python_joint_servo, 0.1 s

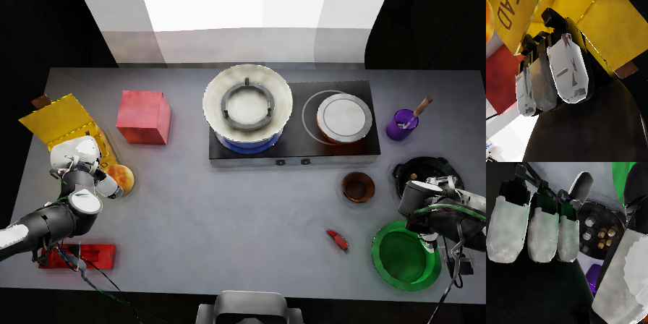R joints -41 -51 53 -43 -80 31, 278 -394 74, -8 18 -98, -39 90 20, 37, tips 44 103 67, 46 40 74, 26 75 5, 39 74 -10, 51 73 -28. L joints 51 -48 56 90 52 -70, 429 351 64, 18 -28 -94, 86 52 1, 89, tips 12 -131 78, 14 -15 82, 18 -73 13, 35 -73 3, 51 -72 -7. Camera 150 -8 870, 36 4 -93, 2 -100 -4
right.servo_j([-0.717, -0.886, 0.931, -0.752, -1.396, 0.542])
right.gripper.move(0.037)
right.move_thumb(0.044, 0.103, 0.067)
right.move_index(0.046, 0.040, 0.074)
right.move_middle(0.026, 0.075, 0.005)
right.move_ring(0.039, 0.074, -0.010)
right.move_little(0.051, 0.073, -0.028)
left.servo_j([0.898, -0.842, 0.984, 1.575, 0.905, -1.220])
left.gripper.move(0.089)
left.move_thumb(0.012, -0.131, 0.078)
left.move_index(0.014, -0.015, 0.082)
left.move_middle(0.018, -0.073, 0.013)
left.move_ring(0.035, -0.073, 0.003)
left.move_little(0.051, -0.072, -0.007)

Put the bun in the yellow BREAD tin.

right.gripper.move(0.043)
right.move_index(0.046, 0.040, 0.073)
left.servo_j([0.967, -0.921, 1.040, 1.615, 0.920, -1.290])
left.gripper.move(0.095)
